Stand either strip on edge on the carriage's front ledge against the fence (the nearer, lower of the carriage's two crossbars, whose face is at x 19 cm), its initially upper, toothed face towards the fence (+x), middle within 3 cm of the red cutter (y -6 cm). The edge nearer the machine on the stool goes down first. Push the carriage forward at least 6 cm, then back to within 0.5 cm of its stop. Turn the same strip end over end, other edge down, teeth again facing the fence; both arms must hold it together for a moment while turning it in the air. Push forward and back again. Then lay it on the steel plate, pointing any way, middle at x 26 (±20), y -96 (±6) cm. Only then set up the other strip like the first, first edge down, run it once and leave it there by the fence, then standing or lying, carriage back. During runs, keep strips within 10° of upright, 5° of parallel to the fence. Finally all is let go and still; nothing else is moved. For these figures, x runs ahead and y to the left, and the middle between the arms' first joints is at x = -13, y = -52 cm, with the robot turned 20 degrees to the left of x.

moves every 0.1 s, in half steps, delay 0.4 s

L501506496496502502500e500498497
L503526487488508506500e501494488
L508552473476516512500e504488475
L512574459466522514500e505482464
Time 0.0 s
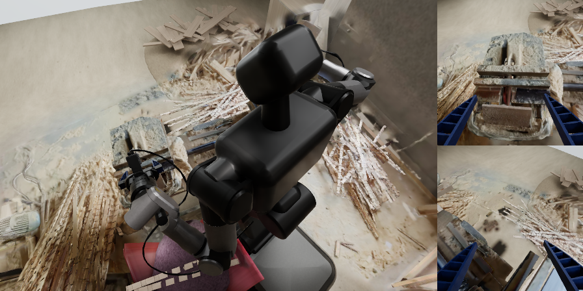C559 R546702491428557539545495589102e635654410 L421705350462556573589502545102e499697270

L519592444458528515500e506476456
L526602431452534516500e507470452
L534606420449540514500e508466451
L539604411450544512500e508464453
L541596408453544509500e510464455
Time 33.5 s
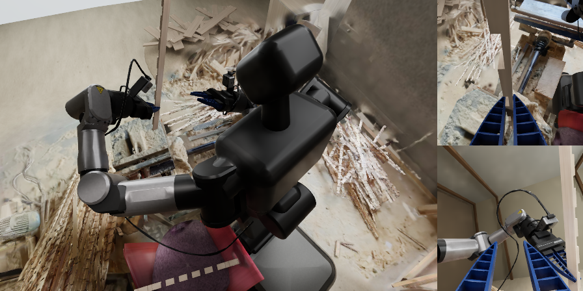C559 R481642386430441461441517579040e598675424 L445666399548568555574502433009e430637301

L563422458503514482492e501488488
L546444467503510487492e500490490
L526468480501506493492e499496494
L509488495e500500497
L503496500
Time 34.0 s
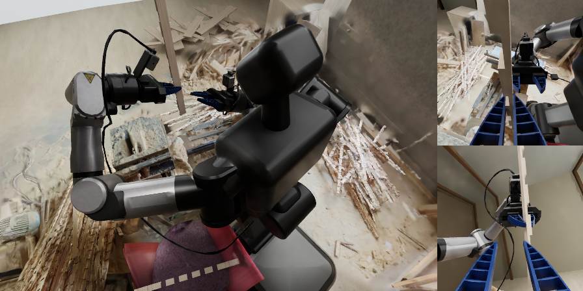C559 R481642386430441461441517579040e598675424 L471634390573546551563485424009e430632297

hold
hold
hold
R486500492500502500482
R477500484500502500482
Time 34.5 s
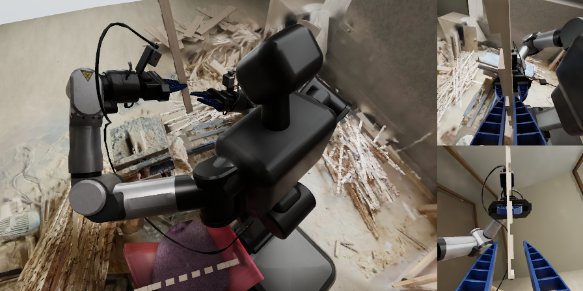C559 R481642386430441461441517579040e597675424 L476628386577543548559483421009e430631297

R478496483498500499491
R481498485
R485498486
R486500489
R486500492
R487500490
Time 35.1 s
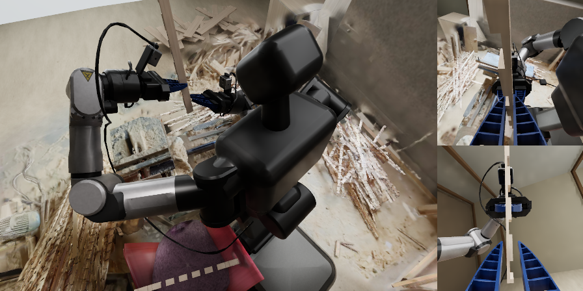C559 R477642384429441462442518580023e595677423 L476628386577543548559483421009e430631297

R487500490
R491502493
R495502496499500502478
R497502498499500502478
R498502499500500500491
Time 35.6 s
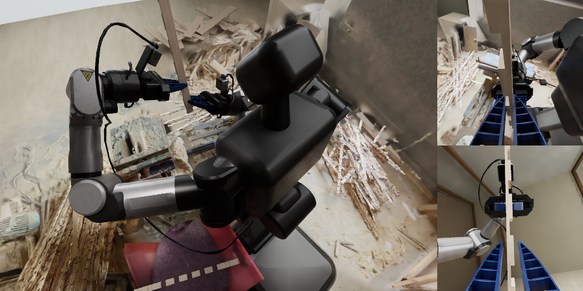C559 R474642381429441462442518580023e592678422 L476628386577543548559483421009e430631297

R498502499500500500492
R498502499500500500492
hold
hold
hold
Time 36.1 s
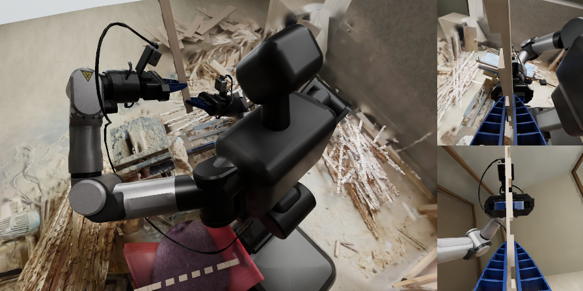C559 R473642381430440462442518580009e591679422 L476628386577543548559483421009e430631296

hold
R500500500502500497492 L498500499502498497492
R502502501505498494492 L498500499505498494492
R502500504509498489492 L497498500509498489492
R503500502512498484492 L496496499511496486492
R503500502512496484492 L495498496512496484492e504510462
R503500502512496484492 L495498496512496484492e505510464
R502502501507498491492 L498500499506496489514
R503500500 L500500500501498496510
L501500498500500500506
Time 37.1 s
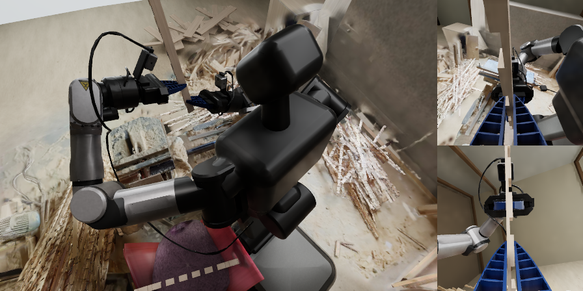C559 R474642381426449457442518580009e593674426 L475627385579533552559483421009e430634292

R503496500
hold
hold
R508496503 L492502494500500500538
R511496509 L487504490500500500538
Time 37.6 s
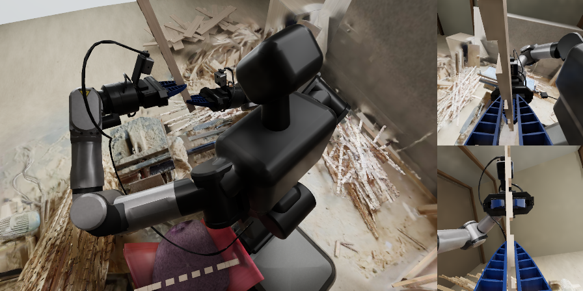C559 R474643381423455454442518580009e595669429 L475627385580526554559483421019e431636288

R511498509 L486502492500500500523
R509498507 L489502494500500500505
R508496506 L489500494
R508496506 L489502494
R508498506 L489502494e501486488
R508498506 L491502493e501484488
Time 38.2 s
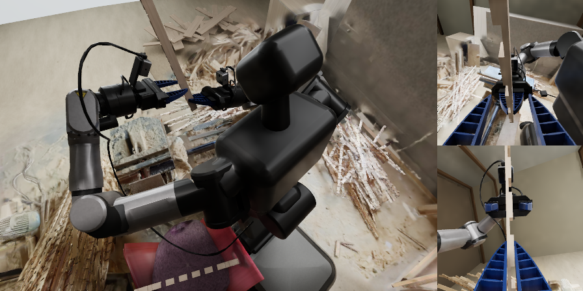C559 R476642383423455454442517580010e597667430 L473627384580526554559483421056e431635287

R505498504 L494502498
hold
hold
hold
hold
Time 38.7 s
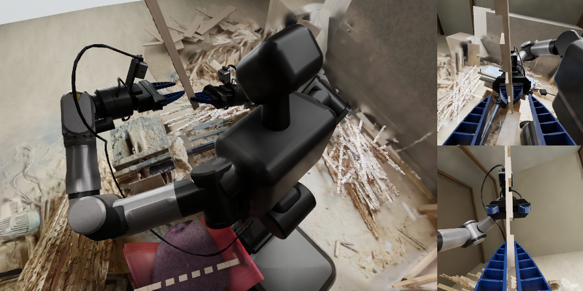C559 R477642384423455454442517580010e598666430 L471628382580526554559483421056e431634285

hold
L492510504500498503500e500500500
L475538513499494512500e500500497
L452578523494488524500e501498496
L429614523493484535500e502498491
L408642517491484544500e503500487
L388666501487484553500e503500487
L373680477482488559500e504500485
L362684449477496563500e504498485
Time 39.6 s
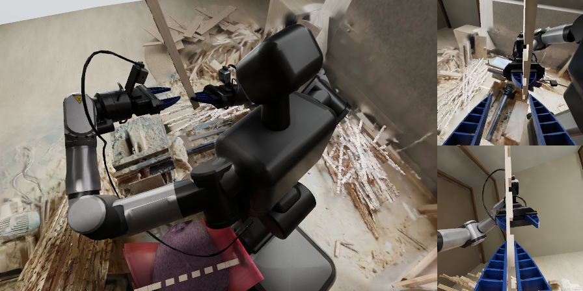C559 R478642384423455454442517580010e599666430 L464640385572537558565490425056e432633285

L356678424474502563500e504498485
L360662404469508562500e504498485
L368642387466514560500e504498485
L380616381467518553500e504498485
L394592382467518543500e504498488
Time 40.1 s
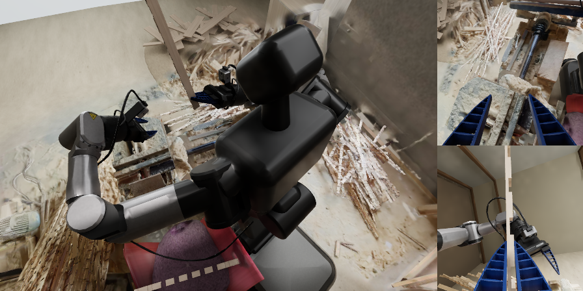C559 R478642384423455454442517580010e599666430 L431684380536575555569518430056e432633282

L416568397470516535500e503498490
L440546421478514526500e502498491
L468526453486510515500e502498494
L486510482494502505500e501500498
L497500498
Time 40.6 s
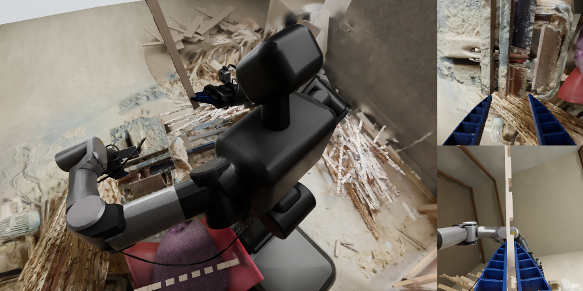C559 R478642384423455454442517580010e599666430 L399716351499596527545525414056e433633278

L500500500
hold
hold
R494504501500502497492e498502499
R479516507501504493492e492504501
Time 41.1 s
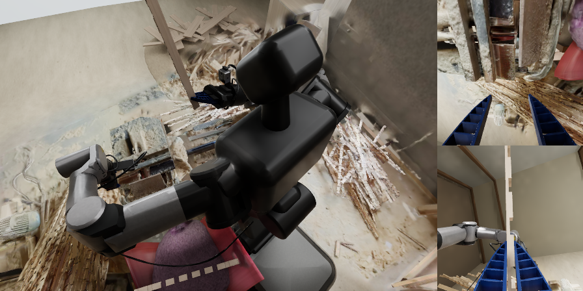C559 R478642384423455454442517580010e598666430 L393721343491598519538521410056e434632277

R460534512501508488492e480506502
R439552516503512482492e466506504
R426572514507512475492e458508505
R419588510509512469492e451508505
R414604507511512466492e441506505
R417620499515510461492e435502505
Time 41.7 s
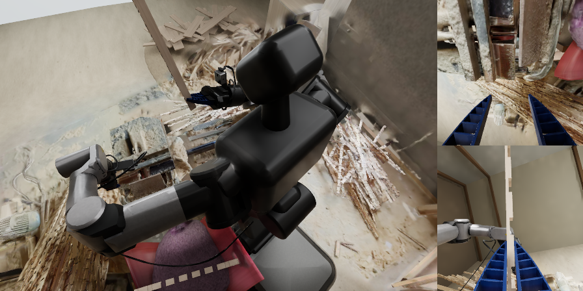C559 R472647386418461458447521582010e596667430 L393721343491598519539521410056e434632277

R426636491519506456492e432500503
R439644483524502453492e429496500
R453650479528498451492e427494496
R472648474530494452492e426490494
R491644475532492452492e428486492
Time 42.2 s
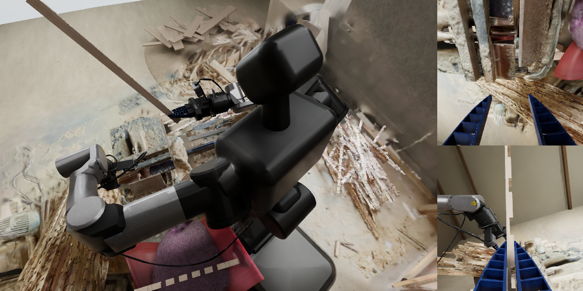C559 R449678389406498466466526591010e580668431 L393721343491598519538521410056e434632277

R506636482534490453492e431482492
R520622488533486455492e433482488
R531606493533484457492e440480486
R534588501529486462492e447480487
R535570504526488467492e454482487
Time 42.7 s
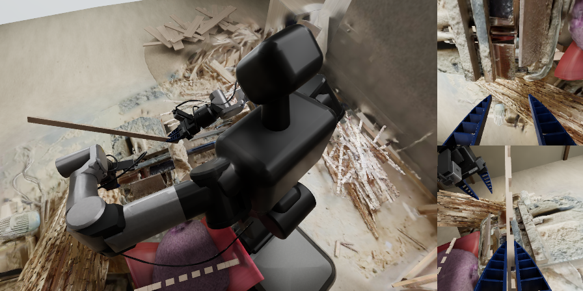C559 R444714384416544468472515595010e564665430 L393721343491598519538521410056e434632277

R532552507522490474492e463484489
R525534507516490482492e473488492
R515520507510494487492e484494495
R505506504504498495492e492498497
hold
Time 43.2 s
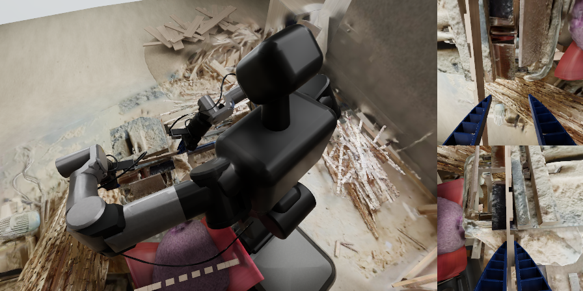C559 R453738384441577476464502593010e551661427 L393721343491598519538521410056e434632277

hold
hold
hold
L499504504e499504504
L500518513495500504500e495516516
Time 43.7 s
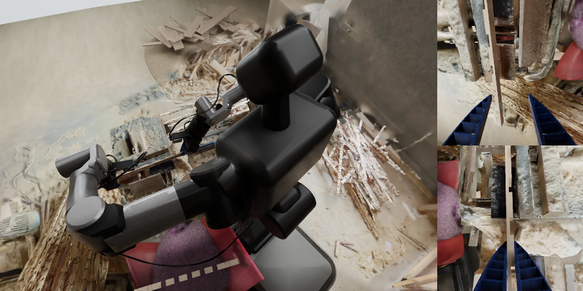C559 R456741385448582478461500592010e548660426 L393721343491598519538521410056e433633279

L499534527491498508500e491532534
L501542544487498513500e489542550
L500540558488496516500e489546563
L499532570491496521500e494544566
L497520569496498522500e498538562
L499512560497500518500e501528551
L499504540499500512500e501516534
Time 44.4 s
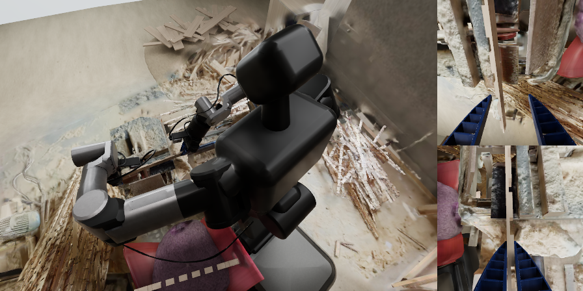C559 R456741385448582478461500592010e548660426 L393730351482598510539516410056e432640286

L501500516e500506513
hold
hold
hold
hold
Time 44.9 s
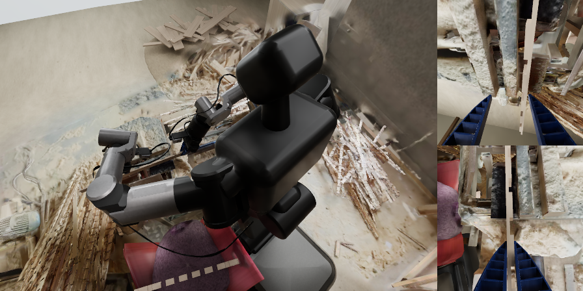C559 R456741385448582478461500592010e548660426 L392733363468595507538519410056e431647298

R495522506 L494528498
R491544515503500500492 L491558498
R495544514 L496560495
R498526506 L500538497
R499514504 L499524502
R500508503 L500522500
R500504500 L498522499
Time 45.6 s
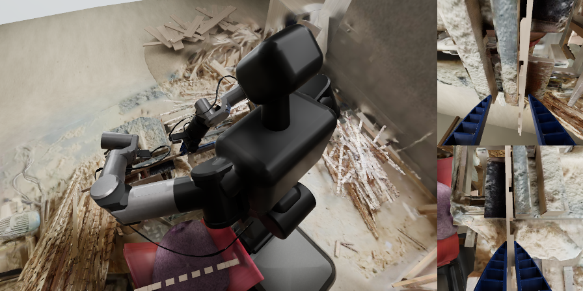C559 R455746387448583479460498592010e547661425 L391739363468594507538520410056e432650299

L498522499
L500520500
L500516503498498499491
L498510506498498499491
L498504506500500500478
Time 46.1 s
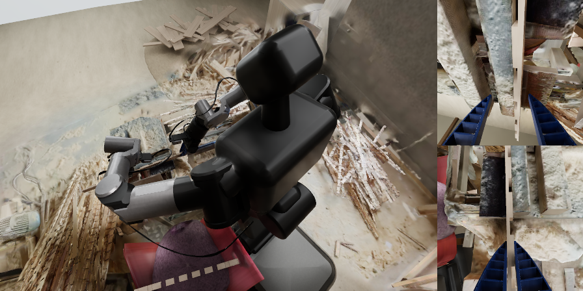C559 R454748388448583479460498592010e547663423 L391746363468594507538520410056e433654301

L499500502500500500482
L500500500500500500491
L500502500500500500492
L500502500500500500492
L500500500500500500492
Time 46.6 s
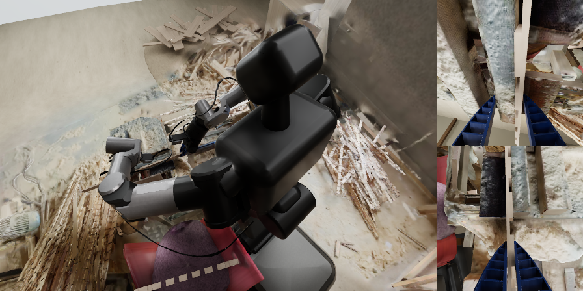C559 R454748388448583479461498592010e547663423 L391748364468595506539519410039e434656303

R499500507 L498500503
R499500512 L495500509
R494500521 L492500519
R492500527 L490500525
R490500533 L487500530
R489498534 L487500533
R487498536 L486498535
R486498537 L485498536
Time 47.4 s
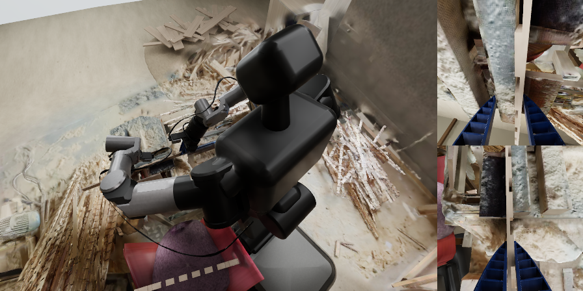C559 R453748390448583479460499592009e546662423 L390748366468595506539519410039e434656306

R486500537 L485498536
R487498536 L486498535
R490498533 L487500530
R489498530 L488500529
R492498524 L490500523
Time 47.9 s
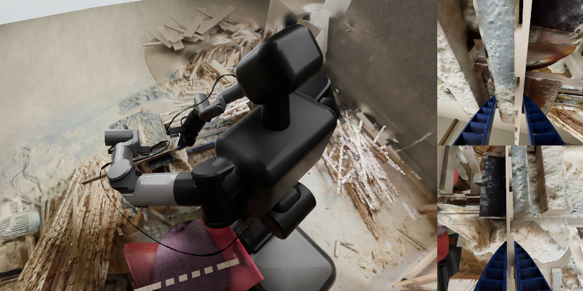C559 R450748398448583478460499592009e545661423 L387748375469595506539518410039e436658315

R494498518 L492500517
R497500510 L495500509
R499500504 L498500503
R501500498 L498500499
R502500497 L501500496
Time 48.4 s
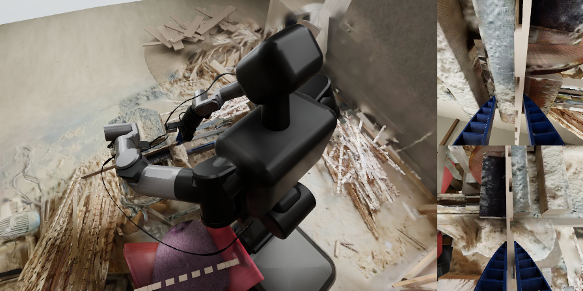C559 R447748405448583479460499592009e543661422 L384748381468595506539519410039e439658324

R505500491 L504500488
R507500485 L505500484
R509500479 L507500478
R511500476 L508500476
R512500471 L511500470
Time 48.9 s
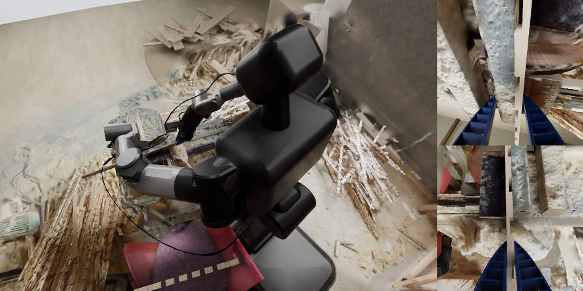C559 R447748405448583479461499592010e543661422 L384748381468595506539519410039e439658324

R513500470 L510502467
R513502467 L511502466
R513502467 L513502467
R515500468 L513502467
R513500470 L512500469
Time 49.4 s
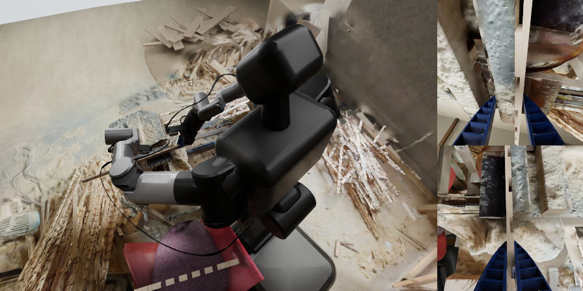C559 R450748399448583479461498592009e545661423 L386748375468595507539519410039e436658316

R511500476 L508500473
R509500479 L507500478
R507500485 L505500484
R506500489 L504500488
R503500492 L503500492
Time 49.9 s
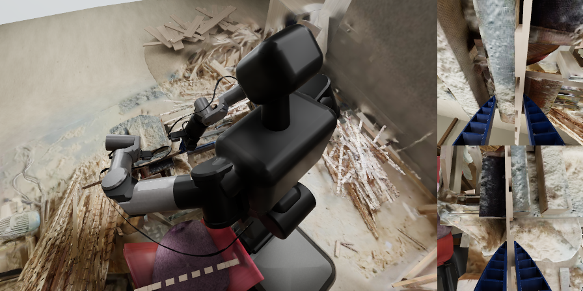C559 R453748391448583479461498592009e546662423 L389748367468595507539519410039e434656306

R504500495 L501500496
L500500497500500500514
L500500497500500500510
L500500500500500500506
hold
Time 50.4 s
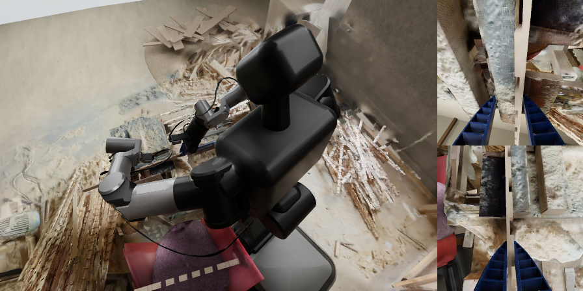C559 R454749388448583479461498592010e546662423 L391748364468595506539519410039e434656303

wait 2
L501480498
L502462494
L500458497
L500476500
R500498500 L500480500
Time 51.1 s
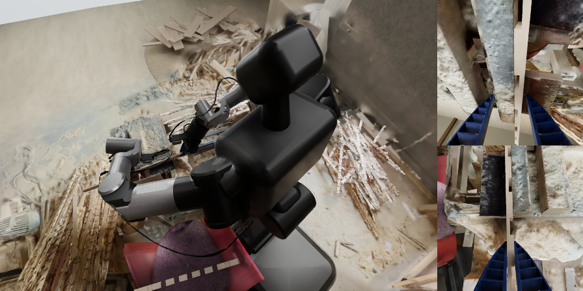C559 R454749388448583479461498592010e547662424 L391748364468595506539519410049e433655302

R500496500 L501478498
R498494499 L500478500
R497492500 L500482500
R497492500 L500486500
R497494500 L499486502
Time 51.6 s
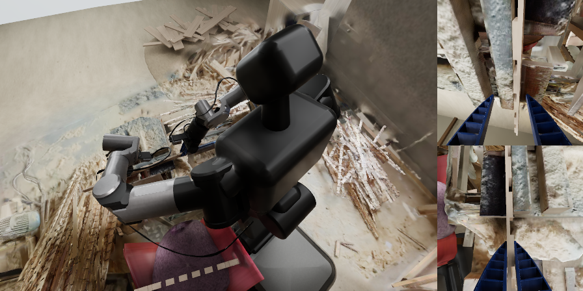C559 R454749388448583479461498592010e547662424 L391741362468595506539519410049e432651300

R496494502 L500488500
R496492502 L500488500
R494492501 L500488500
R494492501 L499490502
R494494501 L499494502
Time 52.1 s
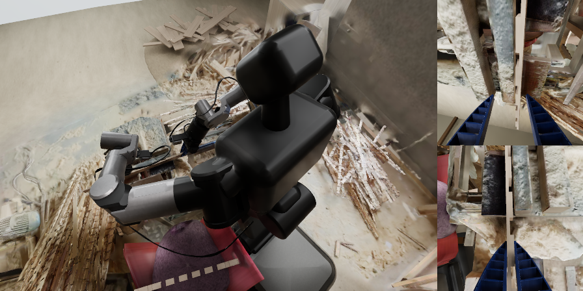C559 R455748387448583479461499592010e547662424 L391737362468595506539519410049e432649298

R496494499
R496494499
R494494501
R496496502
hold
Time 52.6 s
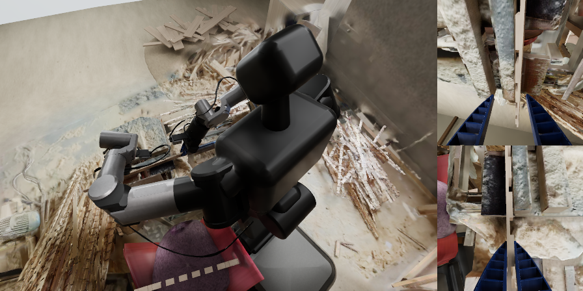C559 R455748388448583479461499592010e547662424 L391736362468595506539519410049e432648298

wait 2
L495504486498498499500e501504493
L485518448495494494500e503512480
L474538394487486487500e508522461
L467550347484478482500e513528444
L472552321485474481500e518528435
L481546306484472482500e521524430
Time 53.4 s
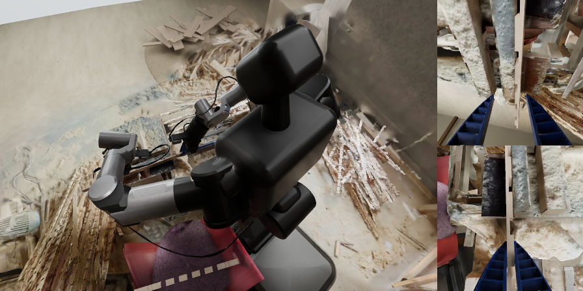C559 R454747388448583479461499592010e547662424 L391736360469595506539518410049e432649296

L494536315484476482500e521518438
L503524350488480483500e518510451
L504512404493486489500e512506469
L501506460497494498500e507502485
L500502490
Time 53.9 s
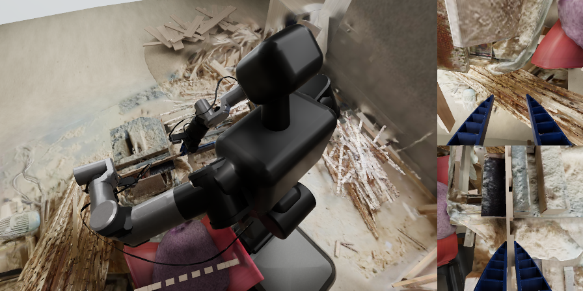C559 R454747388448583479461499592010e547662424 L385747320485598488556499417049e435655283

hold
hold
hold
hold
L506510499501502498500e502506497
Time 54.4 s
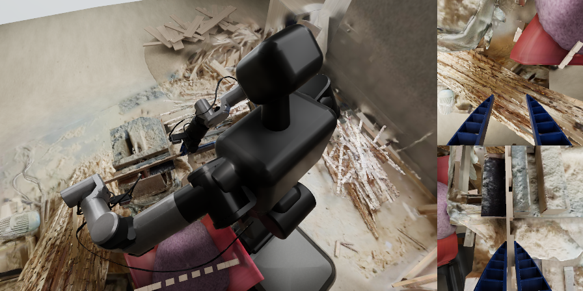C559 R454747388448583479461499592010e547662424 L385749304492598483562492422049e438656277

L523534500504508495500e509518495
L547564498505516491500e520536488
L573590494505522486500e532552482
L595610488511524483500e546564473
L617620480513526483500e562570462
L633622466515524484500e580570453
L645616453515522484500e595566447
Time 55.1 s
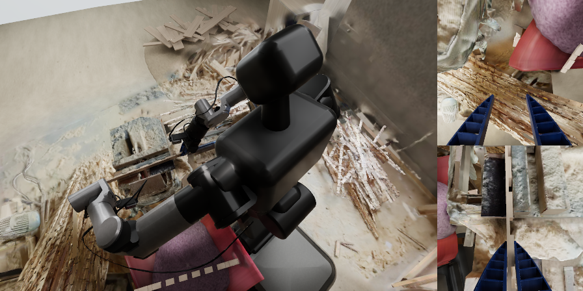C559 R454747388448583479461499592010e547662424 L391758303495599486555491417049e441661274

L652604438514518488500e608556442
L649588426513512493500e621542439
L646570410511508496500e628526443
L634552399507504501500e630512447
L621536389502502504500e627498454
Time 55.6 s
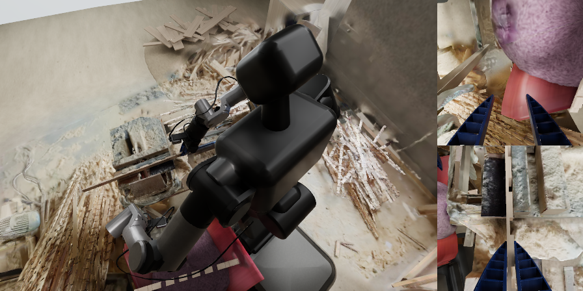C559 R454747388448583479461499592010e547662424 L423787296506600499532497405049e460677264

L608520387497500508500e618486462
L592506394494498508500e603480471
L575496406492498507500e585478482
L554492428494500505500e561482489
L532494456e536488495
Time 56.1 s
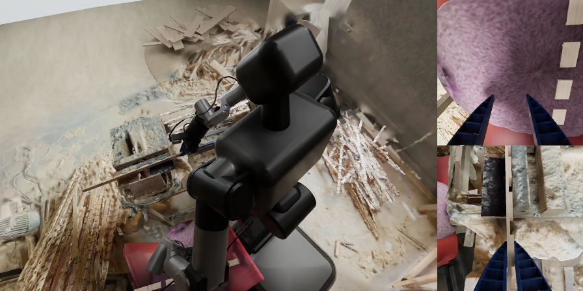C559 R454747388448583479461499592010e547662424 L457802273506600506524504403049e491682251

L511498483e514496498
hold
hold
hold
hold
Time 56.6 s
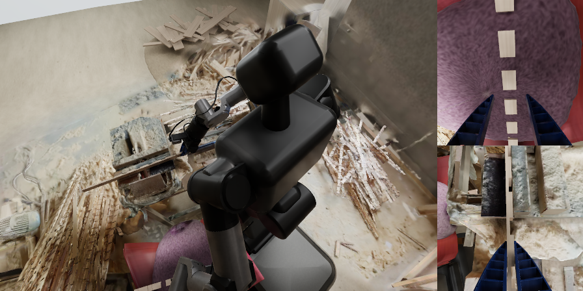C559 R454747388448583479461499592010e547661424 L471802255501600501524501403049e508678247

R502452497
R505404496
R513380503
R528384509
R541390516
R545392517
R527438511
